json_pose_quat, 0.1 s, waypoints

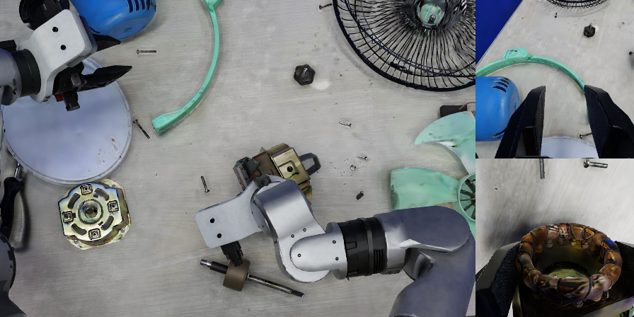R 236 -52 52, 27 15 -95, 89 33 31, 70. L 395 98 183, 31 -76 -57, -94 -34 -7, 30. Camera 134 -21 848, 19 -2 -98, -9 -100 0
{"right": {"position": [0.236, -0.052, 0.052], "rotation": [0.073, 0.560, 0.813, 0.140], "gripper": 0.070}, "left": {"position": [0.395, 0.098, 0.183], "rotation": [0.240, 0.716, -0.523, 0.394], "gripper": 0.030}}

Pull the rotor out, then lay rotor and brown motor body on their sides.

{"right": {"position": [0.239, -0.053, 0.055], "rotation": [0.070, 0.566, 0.810, 0.138], "gripper": 0.082}, "left": {"position": [0.395, 0.098, 0.184], "rotation": [0.236, 0.719, -0.521, 0.396]}}
